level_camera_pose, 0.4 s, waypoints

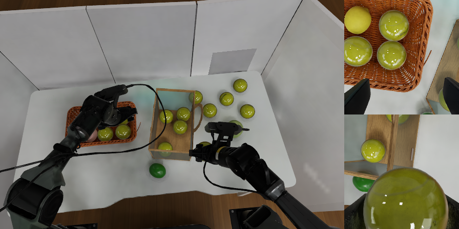R 103 736 208, -31 90 30, 95 31 5, 64. L -208 751 338, 2 97 26, 96 -9 26, 79. Camera 956, -1 90 43, 100 1 0
R526684302469590530595531505064 L448688335502597526596491526079

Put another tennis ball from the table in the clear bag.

R495679313464588532570503572050 L432699338493599508581501559080
